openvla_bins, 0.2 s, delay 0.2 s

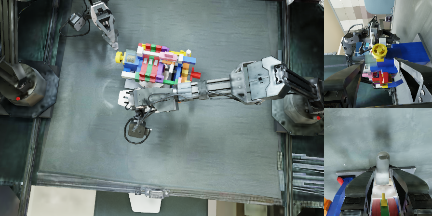R -55 -23 1017, 1 3 100, -98 -19 1, 22. L -153 -207 974, 34 92 -20, 1 21 98, 54. Camera 1031, 0 -23 -97

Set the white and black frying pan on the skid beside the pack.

128 128 130 132 128 128 0 128 128 128 128 128 128 221
